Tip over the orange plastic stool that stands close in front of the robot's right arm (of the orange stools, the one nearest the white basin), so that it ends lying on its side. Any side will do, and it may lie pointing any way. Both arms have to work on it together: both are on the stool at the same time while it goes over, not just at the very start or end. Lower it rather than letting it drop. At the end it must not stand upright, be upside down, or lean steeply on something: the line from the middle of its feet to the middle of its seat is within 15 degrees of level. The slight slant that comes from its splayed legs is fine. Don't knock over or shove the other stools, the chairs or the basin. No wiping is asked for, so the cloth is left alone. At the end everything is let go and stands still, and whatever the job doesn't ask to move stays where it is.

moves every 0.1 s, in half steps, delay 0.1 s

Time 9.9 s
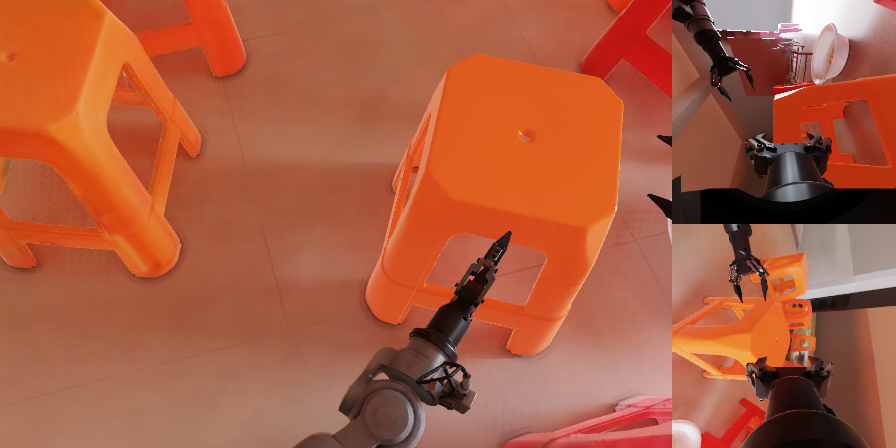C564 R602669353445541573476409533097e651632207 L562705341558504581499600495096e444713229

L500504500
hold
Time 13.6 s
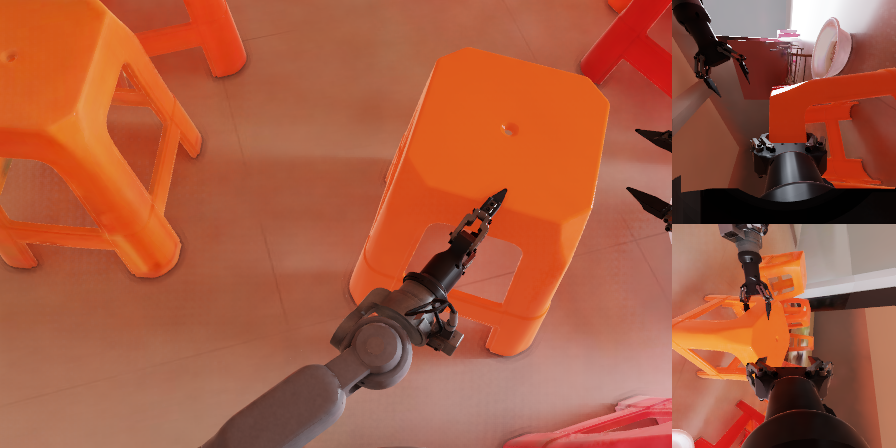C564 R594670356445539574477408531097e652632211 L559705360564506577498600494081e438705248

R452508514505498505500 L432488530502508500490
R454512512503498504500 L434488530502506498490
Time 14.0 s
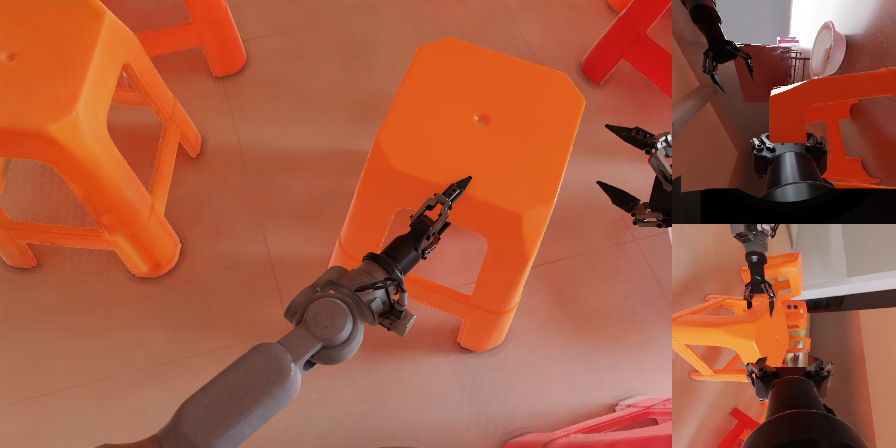C564 R587671359444534576480406527097e653632215 L549705364569506573498600494081e429701249

R458544511503498504500 L427488537502504500490
R460554511503498504500 L427490537502504500490
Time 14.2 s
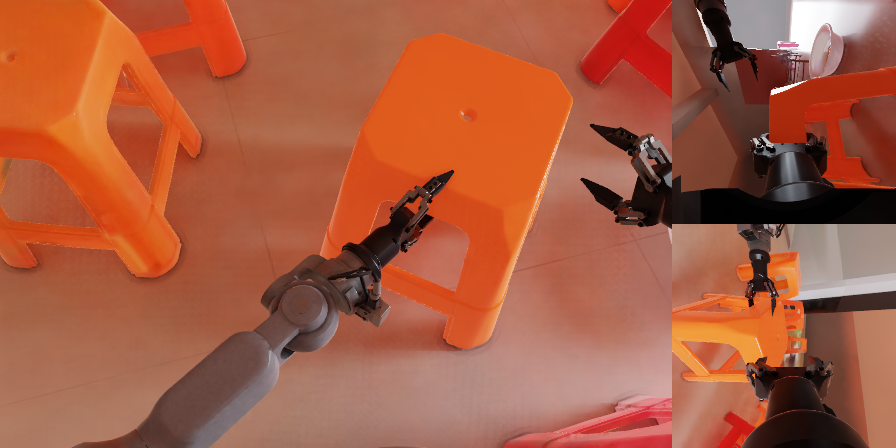C564 R582675361443530576482405524097e653632220 L541705368571506570498600494081e424698249

R462562515507498507500 L427492535502506498490
R466568514505498507500 L431494534502506498490
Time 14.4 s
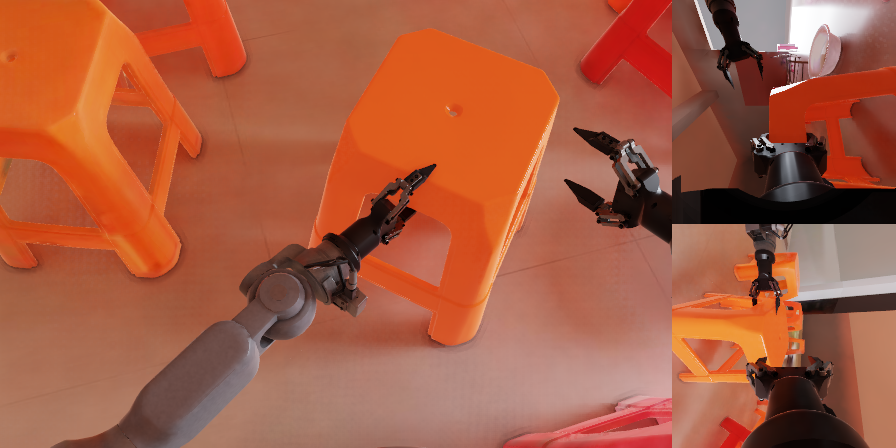C564 R578680363442525577484403520097e654631225 L535705370574505568498600495081e420696250

R468572512503498504500 L431498536500504500490
R470572514505498505500 L429502535500504500490
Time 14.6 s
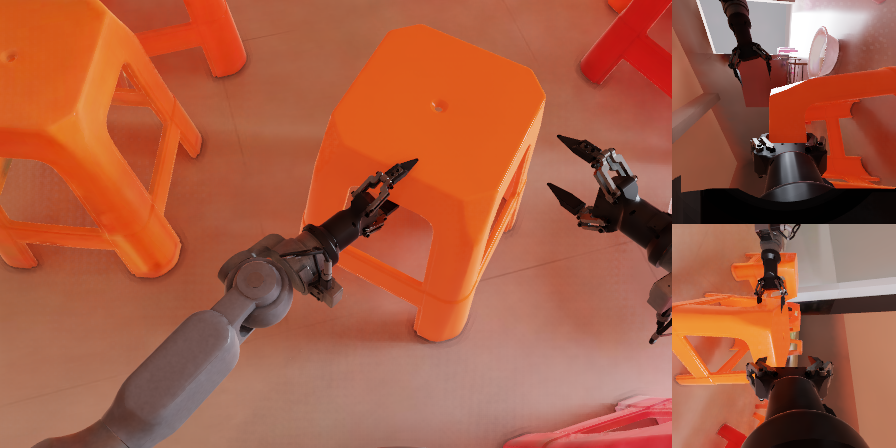C564 R575685365441522578486402517097e654631231 L529705372575505565498600495081e418694250

R470572514505498505500 L429508535502504500490
R472566515505498505500 L442508529
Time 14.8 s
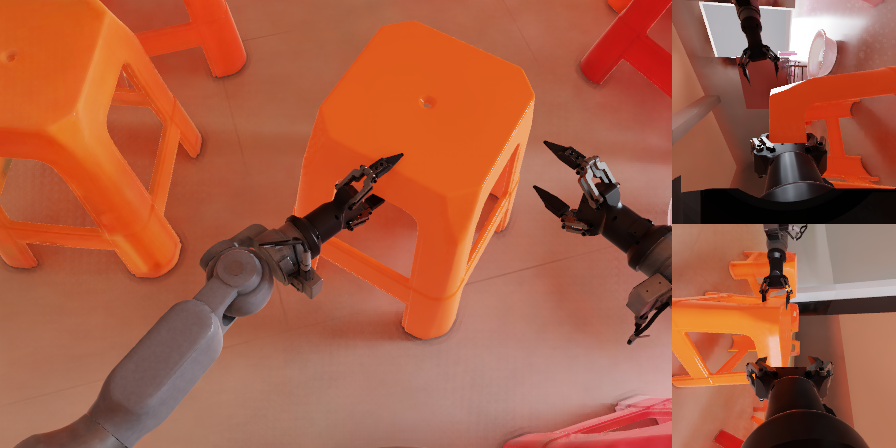C564 R573690366441519578488402515097e654631237 L524706374577505564498600495081e416693251

R474558513505498505500 L459502523500500500490
R478550511505498505500 L474500515
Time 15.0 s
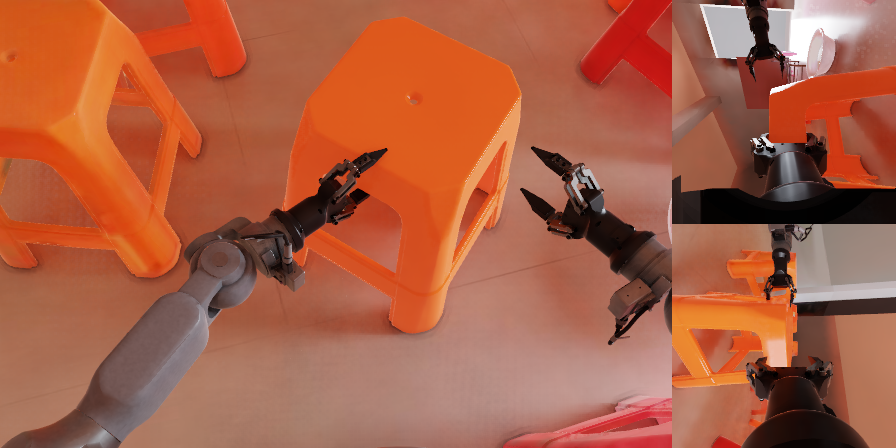C564 R570695368440516578490401512097e653631245 L520706376577504563498600496081e415691251

R483542510504498502500 L476502513
R485534508504498502500 L478502511500500500490
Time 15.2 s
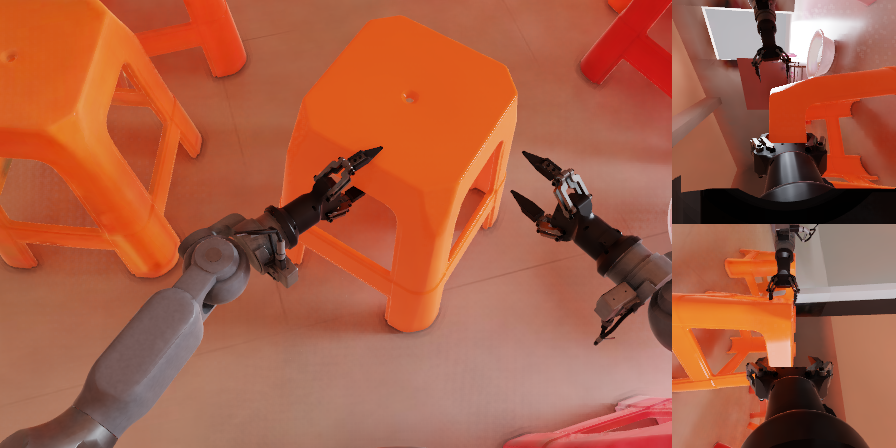C564 R568700369439513578492401510097e652631252 L518706377578504562498600496081e414691252

R491520505 L481502510
R491518505502500500500 L485502508
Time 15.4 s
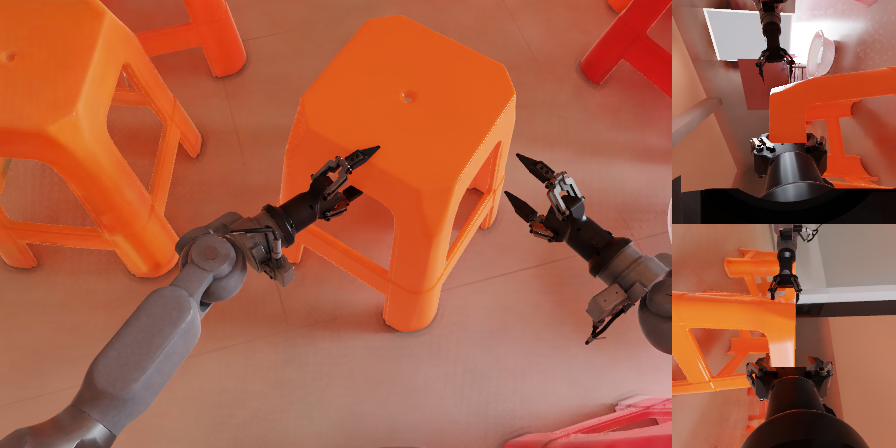C564 R567702370438511578493401508097e651632256 L517706377579504562498600496080e414690252

R493512507504500502500 L491502507
R491514507504500502500 L491502505
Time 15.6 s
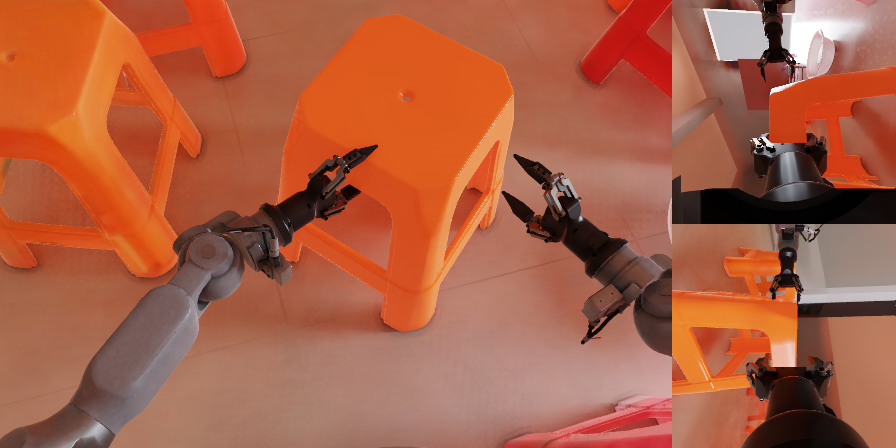C564 R566703370438509578493400507097e650632258 L517706378579504562498600496080e414690252

R493514507504500502500e485496540 L491500505
R491514507e484494544 L491500505
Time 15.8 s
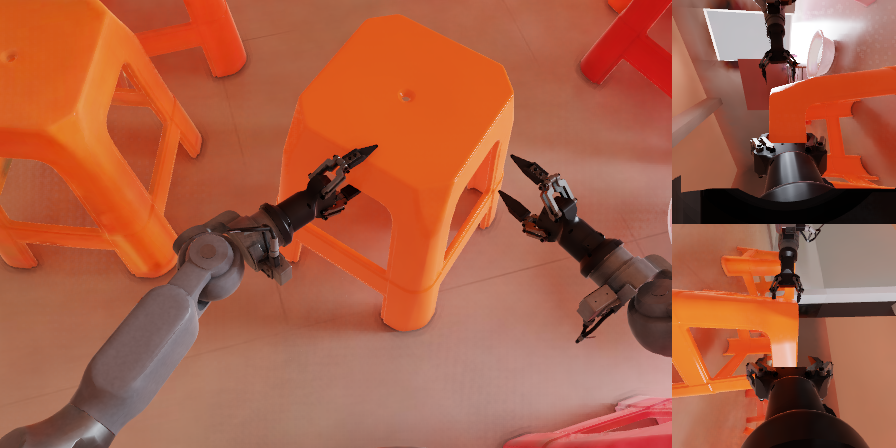C564 R565703372438506579496400504097e649632263 L517706378579504562498600496080e414690252

R489520505502498500500 L493502505
R494516501 L496502503
